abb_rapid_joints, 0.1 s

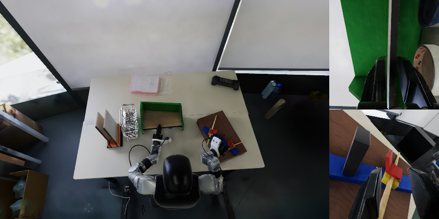R joints -4 -21 -11 -46 55 78 -88, 230 -314 120, 49 -82 -28, -64 -56 53, 31. L joints -30 30 -56 6 41 39 20, 387 80 71, 98 -20 2, 2 -1 -100, 14. Camera -99 42 1175, 49 0 -87, -3 -100 -2
T_ROB_R: MoveAbsJ [-4.4,-21.5,-10.9,-45.9,54.7,78.2,-87.6], vmax, fine, tool0;
T_ROB_R: g_MoveTo 30.7;
T_ROB_L: MoveAbsJ [-30.3,30.2,-55.7,5.5,41.3,38.8,19.7], vmax, fine, tool0;
T_ROB_L: g_MoveTo 14.4;

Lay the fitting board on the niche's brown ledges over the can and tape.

T_ROB_R: MoveAbsJ [-2.1,-27.6,-7.6,-39.6,48.0,67.7,-78.6], vmax, fine, tool0;
T_ROB_R: g_MoveTo 30.2;
T_ROB_L: MoveAbsJ [-31.0,30.2,-55.7,5.6,41.7,38.5,19.9], vmax, fine, tool0;
T_ROB_L: g_MoveTo 37.7;
